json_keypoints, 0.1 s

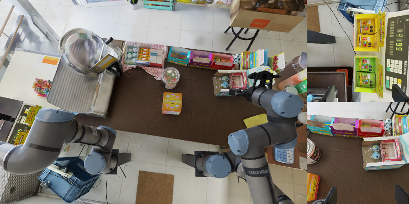R 366 -403 415, 48 0 -88, -2 -100 -1, 87. L 224 828 281, -9 -13 -99, 16 98 -14, 88. Camera 74 0 1195, 28 2 -96, 2 -100 -2
{"right": {"points": [309.2, -402.7, 520.8, 367.2, -349.2, 415.7, 365.1, -456.3, 414.7]}, "left": {"points": [235.2, 843.4, 399.2, 233.0, 880.6, 273.1, 215.4, 775.5, 288.3]}}

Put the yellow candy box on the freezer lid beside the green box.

{"done": true}
